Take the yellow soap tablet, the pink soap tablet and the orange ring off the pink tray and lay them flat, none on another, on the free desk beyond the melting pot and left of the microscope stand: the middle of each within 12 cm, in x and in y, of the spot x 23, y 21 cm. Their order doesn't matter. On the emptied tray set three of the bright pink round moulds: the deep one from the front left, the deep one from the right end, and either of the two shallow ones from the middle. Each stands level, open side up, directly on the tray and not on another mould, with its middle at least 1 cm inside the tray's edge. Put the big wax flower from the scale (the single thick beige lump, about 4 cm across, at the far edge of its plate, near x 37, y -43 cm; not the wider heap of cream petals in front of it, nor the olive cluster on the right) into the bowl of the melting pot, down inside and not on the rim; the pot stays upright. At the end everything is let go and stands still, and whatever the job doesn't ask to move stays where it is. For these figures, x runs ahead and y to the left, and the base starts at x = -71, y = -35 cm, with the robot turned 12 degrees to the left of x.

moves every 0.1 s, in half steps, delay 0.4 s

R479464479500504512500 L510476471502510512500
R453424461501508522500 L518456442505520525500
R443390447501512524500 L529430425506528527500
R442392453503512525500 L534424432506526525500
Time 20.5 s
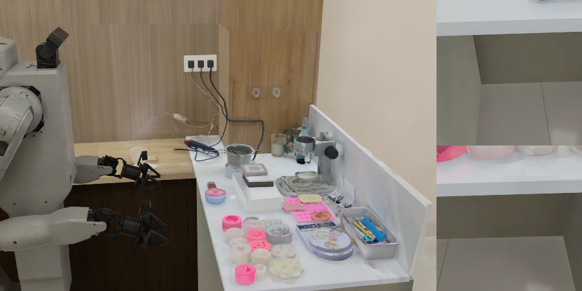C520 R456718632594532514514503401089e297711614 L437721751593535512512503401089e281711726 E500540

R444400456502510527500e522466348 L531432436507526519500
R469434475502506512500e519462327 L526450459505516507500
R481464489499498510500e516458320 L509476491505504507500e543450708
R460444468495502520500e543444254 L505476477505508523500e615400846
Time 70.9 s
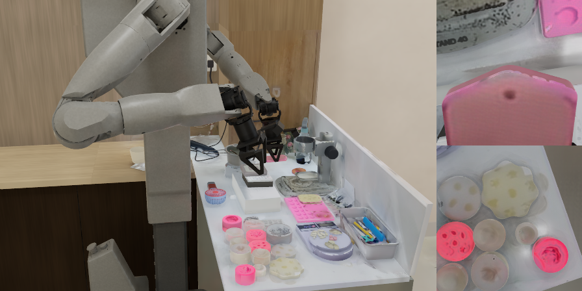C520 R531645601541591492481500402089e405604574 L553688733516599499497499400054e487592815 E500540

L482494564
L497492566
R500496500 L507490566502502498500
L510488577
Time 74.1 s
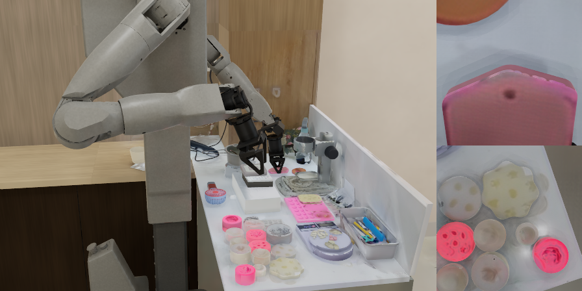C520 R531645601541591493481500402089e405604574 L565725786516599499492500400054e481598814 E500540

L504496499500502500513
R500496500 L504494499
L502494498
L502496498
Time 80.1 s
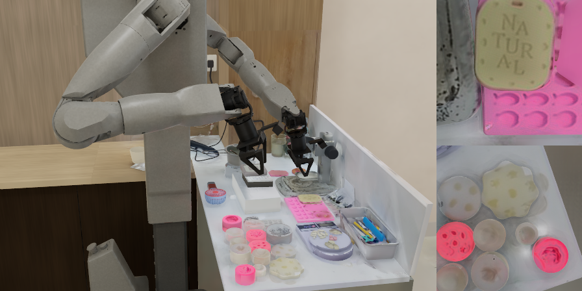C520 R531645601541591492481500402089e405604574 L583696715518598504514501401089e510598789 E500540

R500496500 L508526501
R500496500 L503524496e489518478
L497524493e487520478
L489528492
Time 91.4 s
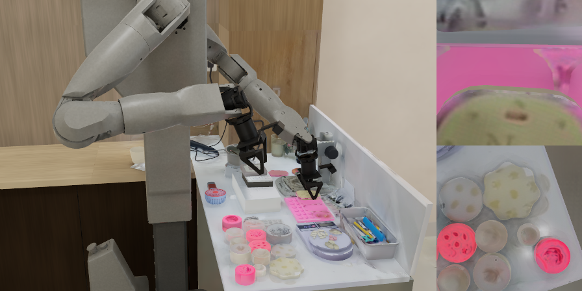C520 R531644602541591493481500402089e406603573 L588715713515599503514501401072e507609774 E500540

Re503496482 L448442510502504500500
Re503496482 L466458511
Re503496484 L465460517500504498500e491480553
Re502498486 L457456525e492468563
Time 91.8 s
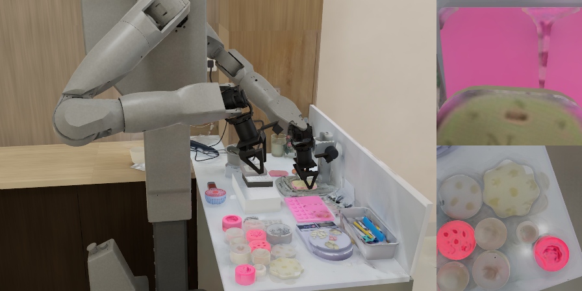C520 R531644602540591493481500402089e406602572 L580704712515599501511500401072e505606782 E500540

Re502498486 L448448532500504500500
Re502496486 L472458532
Re502498486 L479460543502502498500e499460557
Re502498486 L475458553502504498500e488460563
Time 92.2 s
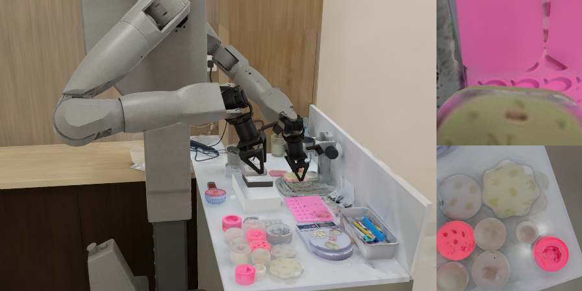C520 R531644601540591492481500402089e406601572 L570697713515599500508499400072e502602792 E500540

Re502498486 L466452559500506498500
Re500498486 L477468553
Re502498486 L482476558502502500500
Re500498486 L484474562502506500500
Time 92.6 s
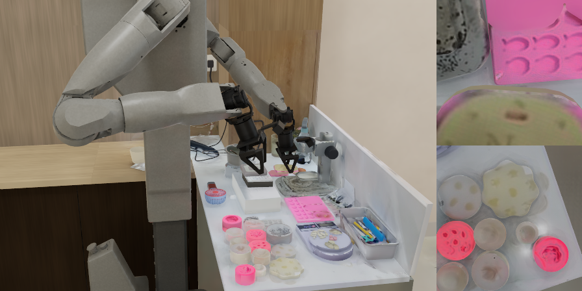C520 R531644601540591492481500402089e406601572 L563690719515599500505499400072e499595802 E500540

Re502498486 L482466570500508498500e454476557
Re502498486 L492474563e460484544
Re502498486 L491484565502502500500
Re502498486 L487488565
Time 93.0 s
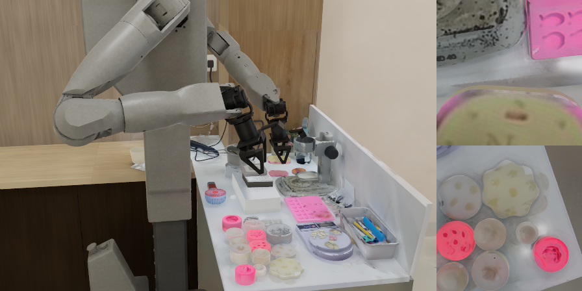C520 R531644601540591492481500402089e406601572 L558685729515599499501499400072e493590811 E500540

Re502498486 L490482575500506500500
Re502498486 L499482569e464480537
Re502498486 L505484570504504499500e466484533
Re500498486 L501490569502506500500
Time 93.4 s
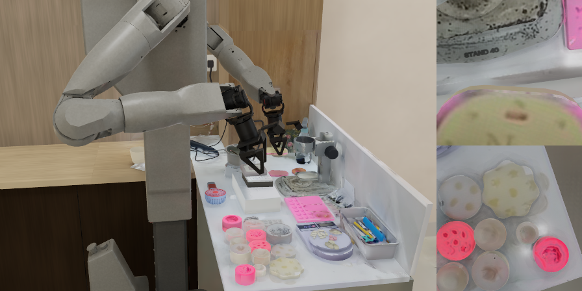C520 R531644601541591492481500402089e406601572 L556683740515599498498498400072e486586819 E500540

Re502498486 L498494577
Re502498486 L499494569502502500500
Re502498486 L504494572502504498500
Re500498486 L510494573502506498500
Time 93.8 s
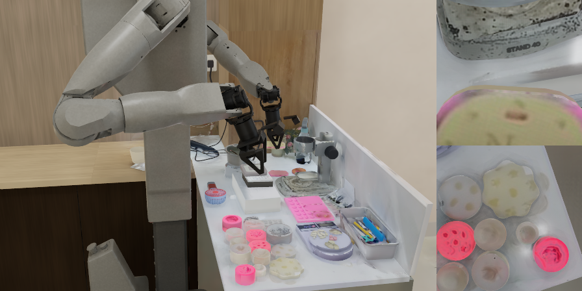C520 R531644601541591492481500402089e406601572 L557681752516599498493499400072e480582825 E500540

Re502498486 L511496581502506498500e474482522
Re500498486 L509496568e479488519
R495516495500498500500e504478464 L505504566504500501500
R490534488500496502500e505458442 L507510568502504502500
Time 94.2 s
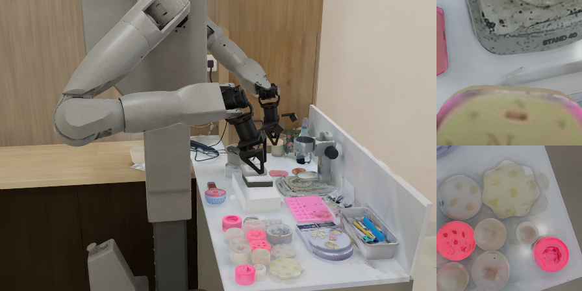C520 R531644601541591492481500402089e406601572 L556681763516599496490498401072e475578828 E500540

R483550483497492506500 L514516577500506500500
R486542484497494506500 L513510569
R484544489501494506500e508468463 L511516567504502499500
R484550487501492506500e513462456 L512526563502506500500
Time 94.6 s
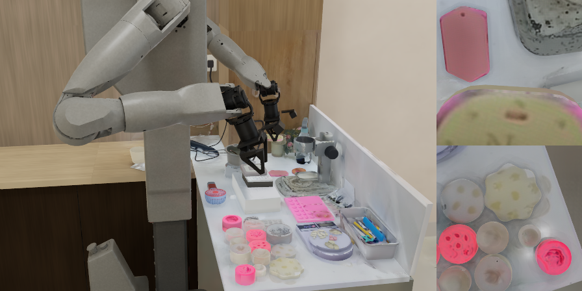C520 R531646601541591494482501402089e407599569 L558682774515599496486498401072e472575831 E500540

R479558478497490508500 L517532572502506500500
R483544481497494506500 L515522555
R482548489501492508500 L517528547502502498500
R481558483501490508500 L517542545500504498500
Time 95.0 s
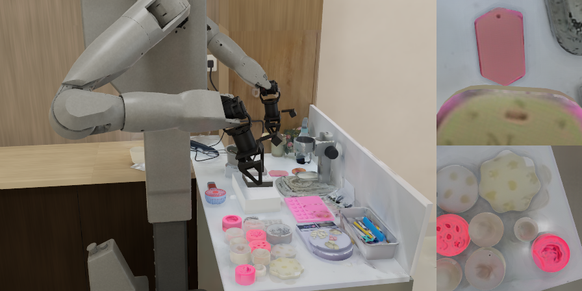C520 R529654599539592496487501401089e408592561 L559685787515599496483499401072e470574832 E500540

R478568476500488510500e527470460 L517554556502506498500
R482550477499492508500e522474467 L512538540
R481548481497488508500 L511542530e505532485
R481556481499488508500 L512556524500504498500e508544477
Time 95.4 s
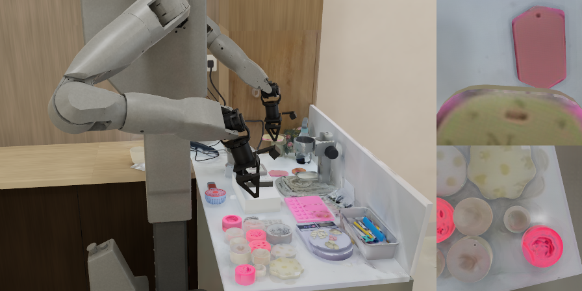C520 R525665595534594499493501400089e411586554 L562693799515599496480499402072e471575832 E500540

R475566482500486512500 L505578529
R486548475497490508500 L491564515501504504500
R487548480497490506500 L495562507
R481560481499490508500 L507562505500504498500
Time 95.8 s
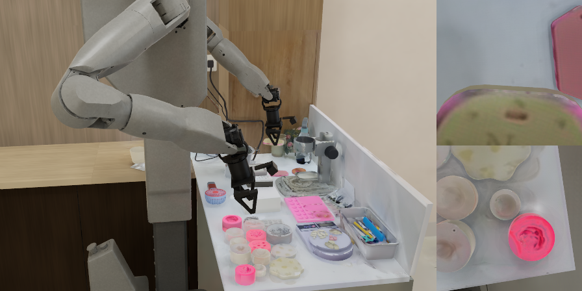C520 R521674593529596501500501400089e414582549 L566699806517598497478500402072e473578829 E500540

R475572480500488510500 L513570508
R488572474497490508500e548500478 L506572499500504500500e511558457
R499562480497490506500e550506480 L497572495e507560457
R506550487497492504500 L487568492
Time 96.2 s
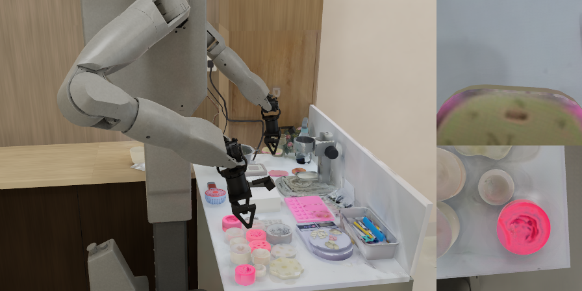C520 R516687588522597503508501400089e421580545 L565713810516599497476501403072e477586823 E500540

R510534489 L489548494
R511528496e530508493 L500520498500500500518
R506530503500498500500e532506491 L504508501500500498518
R506528499 L503504505500500498513
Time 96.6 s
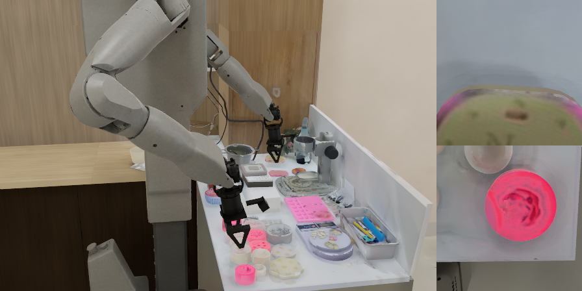C520 R514698585518598502514500401089e427580542 L565725809515599496474500403072e479593818 E500540

R517518495 L503504505
R514516500 L504502503
R506518503e524502492 L504502503
R499522504e526500490
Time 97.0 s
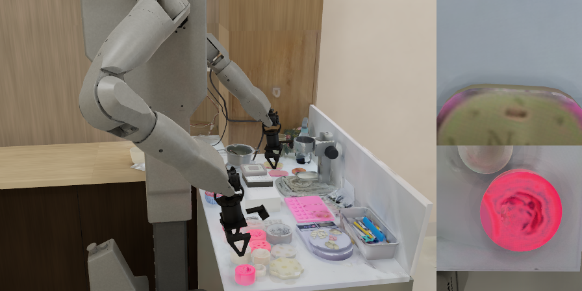C520 R514703585517599502515499401089e431581542 L564727809515599496474500403088e480595816 E500540

R504518499
R515510492
R510506500
R502504500e509500495
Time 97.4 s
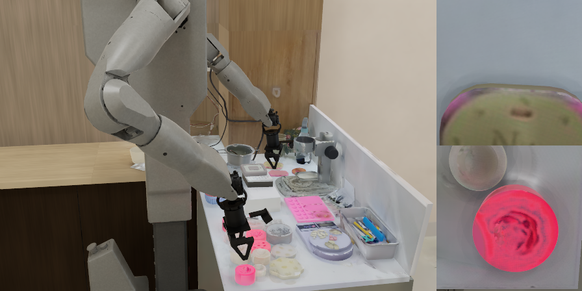C520 R513706586516599503515501401089e434582542 L564727809515599496474500403088e480595816 E500540

R500504502e509498495
R498504502
hold
hold
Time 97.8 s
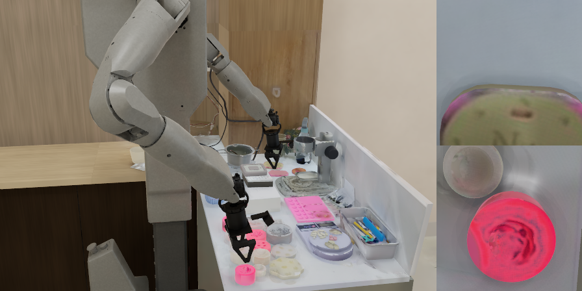C520 R516707585518598502515500401089e436582541 L564727809515599496474500403088e480595816 E500540

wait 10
L500504500
hold
L500504498
hold
hold
hold
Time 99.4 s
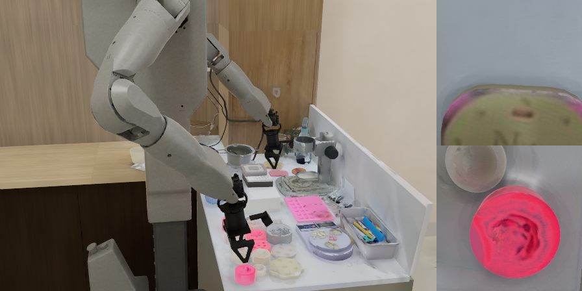C520 R516707585518598502515500401089e437583541 L564727809515599496474500403088e480595816 E500540

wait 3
R509528497
R515546496
R521550495 L498504500
R516530501
R510526504e513520506
R506528503e513518506
R502530498
R508522499
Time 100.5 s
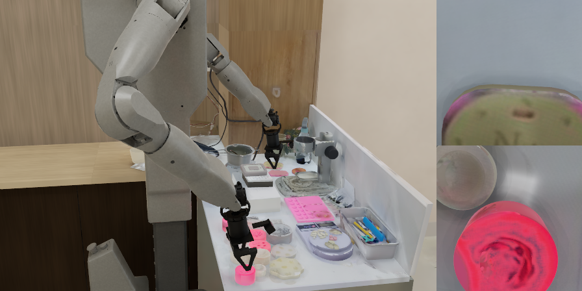C520 R519714584518598502515499401089e439587543 L564727809515599496474500403088e480595816 E500540

R508520501
R504520503
R497522504
R500522502
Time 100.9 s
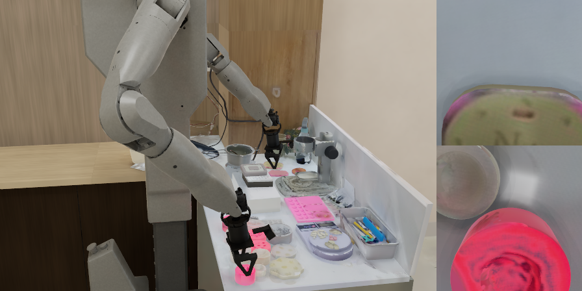C520 R520718584518598502515499401089e440590544 L564727809515599496474500403088e480595816 E500540

R502516502
R502510502502500500495
R499506504502498500495
R498506502500500500490
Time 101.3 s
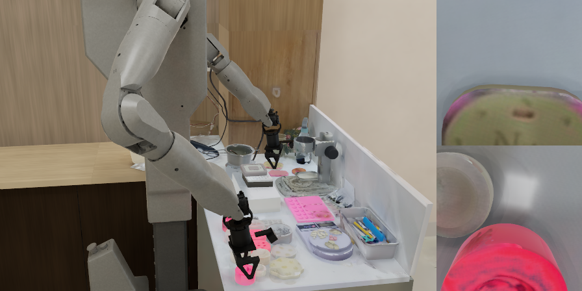C520 R520721584518598502515499401089e441592546 L564727809515599496474500403088e480595816 E500540

R498506500500500500490
R498506502500500500490
R498506500500500500490
R498506500500500500490
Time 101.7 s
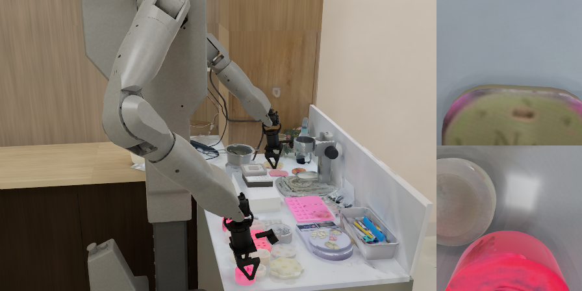C520 R520721584518598503515500401081e441593546 L564727809515599496474500403088e480595816 E500540

R500504500500500500490
R500504500500500500490
R500504502500500500490
R500504500500500500490
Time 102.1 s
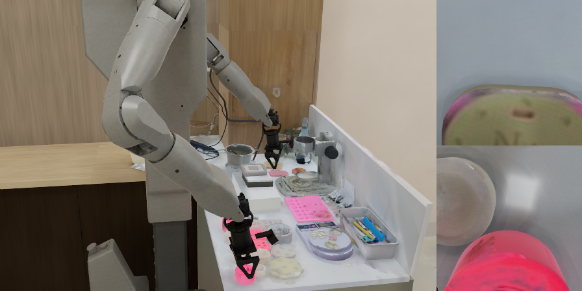C520 R520722584518598502515500401064e441593546 L564727809515599496474500403088e480595816 E500540

R500504500500500500490
R500504500500500500490
R500504500500500500495
R500504500500500500495
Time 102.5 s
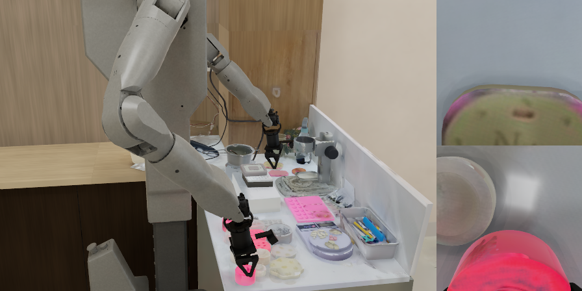C520 R520722584518598503515500401051e441593546 L564727809515599496474500403088e480595816 E500540

R500504500500500500495
R500504500500500500505
hold
hold
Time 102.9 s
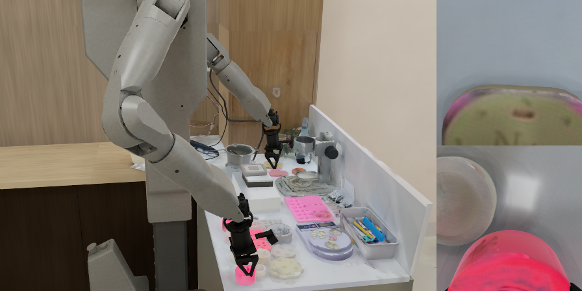C520 R520722584518598503515500401051e441592546 L564727809515599496474500403088e479595816 E500540

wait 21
R500474502 L496472501
R502444502 L491438503
R506438513500496500500 L486420514
R511452518500494502500 L489418529
R513470522 L489434529
R524472542502496500500 L477442519500500498500
R534472554 L468440511
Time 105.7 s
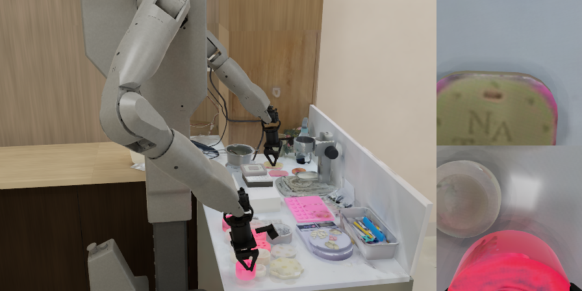C520 R521713585518598502515499401051e441589544 L562716808515599495473499404088e475589822 E500540

R548470567503496496500e531524507 L462436510498500498500
R534480550e530512501 L475458518
R533484544500496498500 L467466519
R543484546498496498500 L452464508
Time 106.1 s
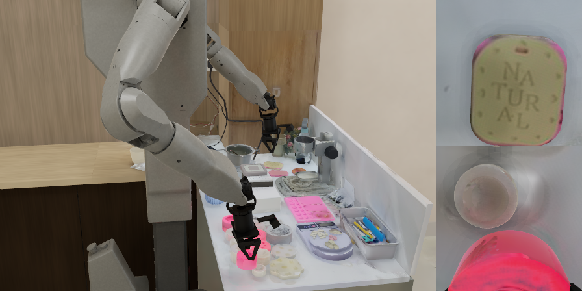C520 R523709590516599501517498402051e442588543 L559705809516599495472500404088e469582829 E500540

R552484565502494498500 L439456500496500499500
R538488555e539522508 L455474513
R536490550502496498500e544518505 L447480516502500498500
R547486548498494498500 L440478508
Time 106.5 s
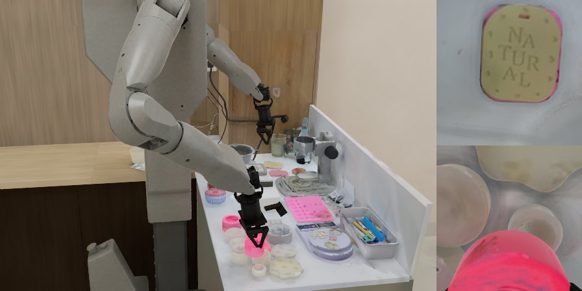C520 R530706599517599501520497402051e447592545 L553696811518598495473500404088e461575834 E500540

R557484558498494498500 L425470498496500499500
R544488552e542522513 L448482510
R534494552502496498500e547516510 L446482518
R541492547500494498500 L439480512500500498500
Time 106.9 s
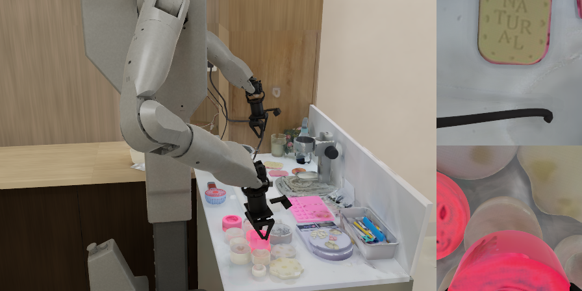C520 R534705609515599502523499403051e453598548 L544689811520598495472501404088e453568838 E500540

R558488554499494496500 L426474504
R545490550e546520516 L443486515
R536494550502496498500e553514513 L444486517
R541494549500494500500 L443478515500500498500
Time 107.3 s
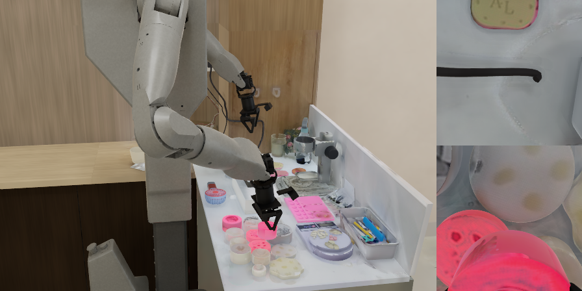C520 R540703620515599504527499404051e461603552 L535683813522597494473500404088e444560841 E500540

R560490552499494496500 L429470515
R545490550e549516520 L444484521
R534496552502496498500e554510517 L452486523
R541496549500494500500 L455482517498502498500
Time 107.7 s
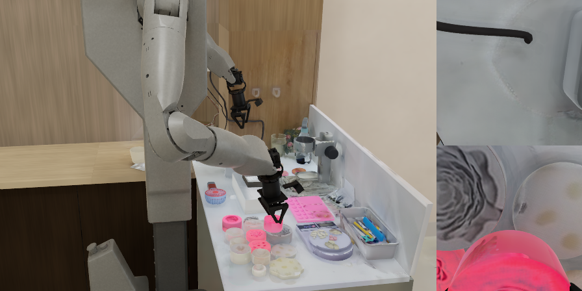C520 R547703630515599504530499405051e469607557 L525678814523597493473500404088e436553843 E500540

R562490553499496496500 L442476517
R545490550e553510523 L453486525
R532496552502496498500e560502520 L461486526
R538496551500494500500 L464482521
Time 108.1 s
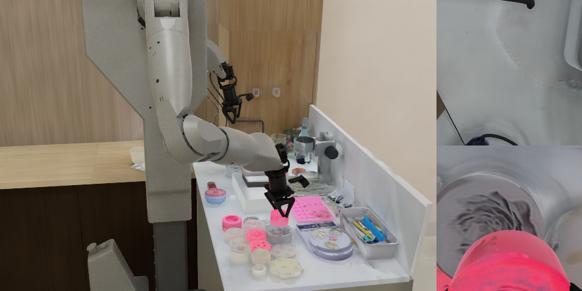C520 R553703640515599505533500406051e477611562 L516674817524597493472500404088e429545843 E500540

R566488553499494496500 L458478523
R545490548e555504525 L466486525
R534496554504496499500e559498524 L482498513
R538500551502494500500 L494504501
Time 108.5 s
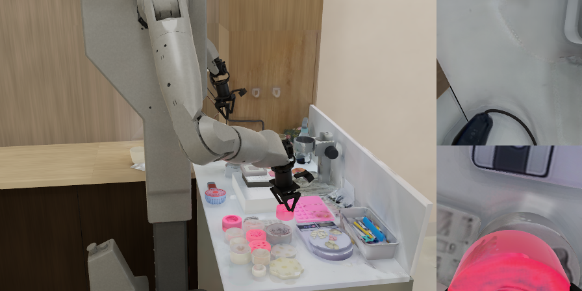C520 R561702651516599505536499407051e488613569 L508669821524597493472500404088e422538843 E500540

R562494555 L497506495
R541492547 L497506495
R531496556502496498500e560492530 L497506495
R533504558500492500500e571486534 L496506497
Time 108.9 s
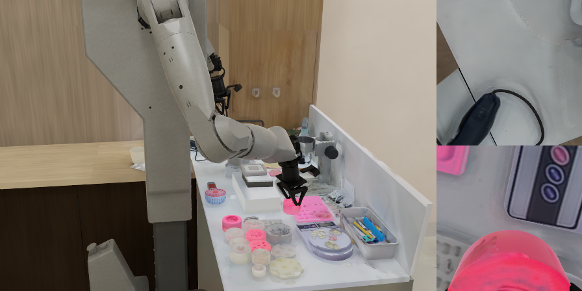C520 R566703660515599507539500408051e496615575 L505667825524597495473501404088e419534842 E500540

R548506563498492500500e579488548 L496506497
R559492550e567488539 L498506498
R559484562505498495500 L500504500
R547496562504496499500
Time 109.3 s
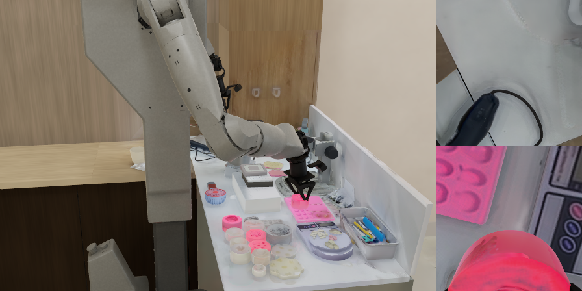C520 R571704670514599506543499410051e505615583 L504667825523597494473501404088e420534842 E500540

R543512562500496500500
R520510550e550486539
R522510552502496500500e556480540
R542510552502496498500
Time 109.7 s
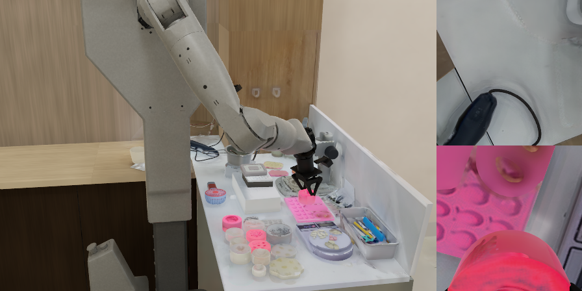C520 R583702680517598507544499410051e516613591 L504667824523597494473500404088e420534842 E500540

R570508554
R541502549
R516518541502496500500e534488542
R509532532e534486538
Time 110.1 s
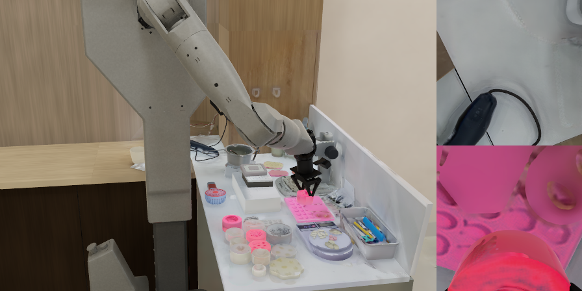C520 R584707688514599507547500412051e522612600 L504667824523597494473500404089e420534842 E500540

R518534513
R531516511
R514518510
R503522507e514494514
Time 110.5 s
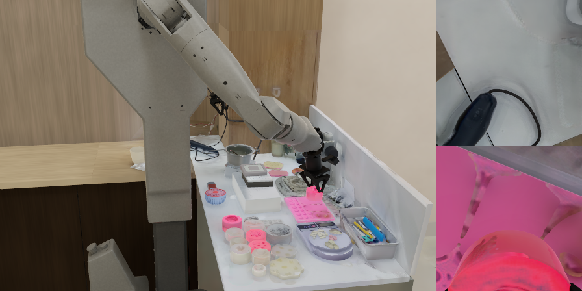C520 R588711697513599509550501413051e528611609 L504667824523597494473500404089e420534842 E500540

R498522502e516490511
R502516500
R512508504
R509510506 L500504498
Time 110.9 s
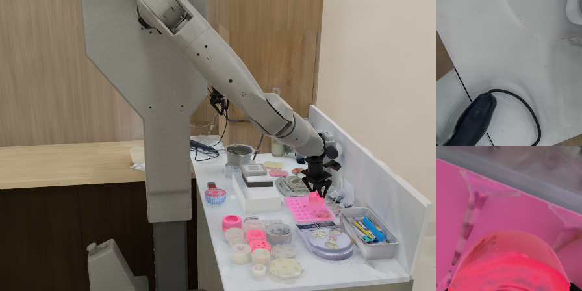C520 R592715698516598509548500412051e530610613 L504667824523597494473500404089e420534842 E500540

R501514504
R499512504500498500527
R500508502500498500527e510496504
R500504500500500500518e510494502
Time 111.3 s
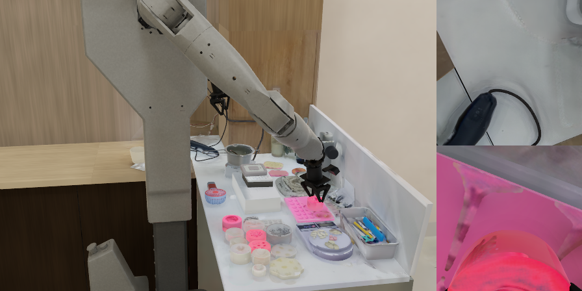C520 R592718698515599508548500412051e531609615 L504667824523597494473500404089e420534842 E500540

R506498503
R508498503
hold
hold
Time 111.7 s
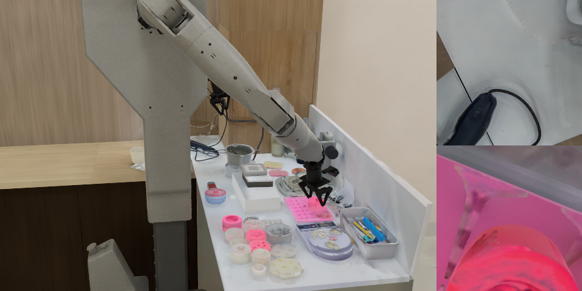C520 R591720698515599508549500413076e532609616 L504667824523597494473500404089e420534842 E500540

R498504500
hold
hold
hold
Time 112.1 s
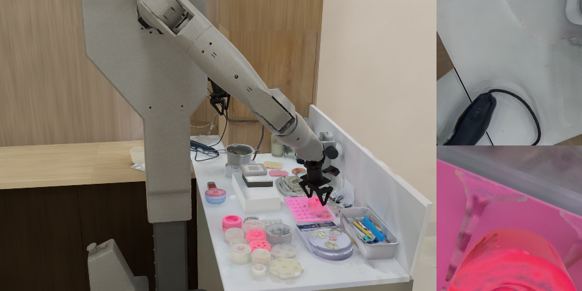C520 R592719698515598508549500413076e533608614 L504667824523597494473500404089e420534842 E500540

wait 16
R494472497
R491440494500498500500
R480430489502488500500
R480436476500482498500
R458448463498472498514
R436456455498464500514
R430464456500464502508
R436472457498466500500
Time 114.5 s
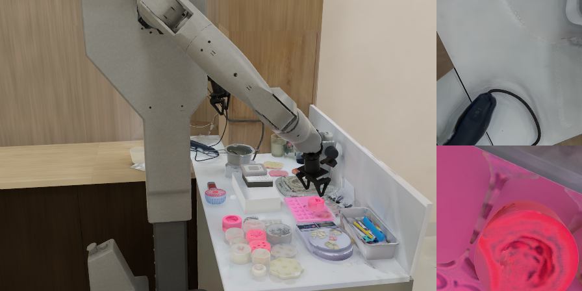C520 R588707698515598511554501416076e534605606 L504667824523597494473500404089e420534842 E500540

R464484472498478498500
R463484476500476500500
R453482476500466498500
R442478468500460500500
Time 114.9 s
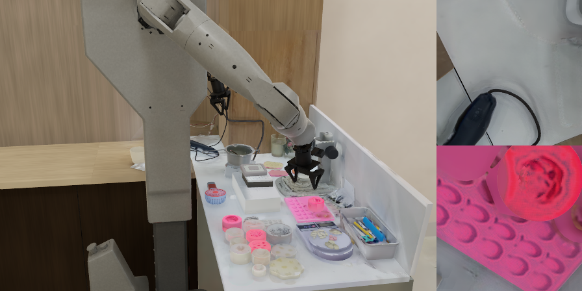C520 R574699690512598513574500433088e534597593 L504667824523597494473500404089e420534842 E500540

R444484460498462500500
R447484463498464498500e485484455
R450482470500464498500e479490456
R442490468500464500500
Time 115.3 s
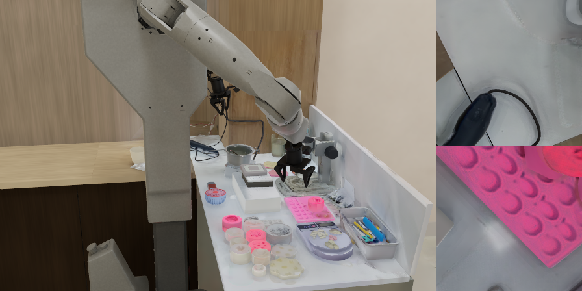C520 R565696687509598516586501450089e534593585 L504667824523597494473500404089e420534842 E500540

R431500462498462502500
R441494466500462500500e484486463
R454486474502464498500e478492464
R452490470501466496500
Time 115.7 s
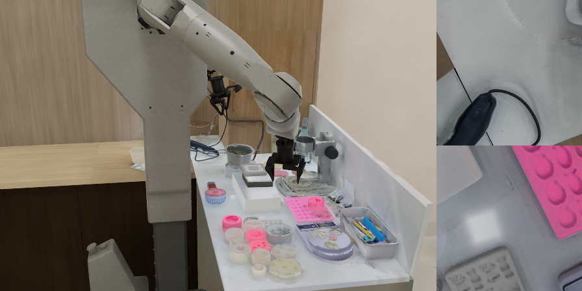C520 R555692681506598517597499474089e533588578 L504667824523597494473500404089e420534842 E500540

R428504460498464502500
R434498467500462500500e469502465
R442496468500464498500
R431506462500466502500
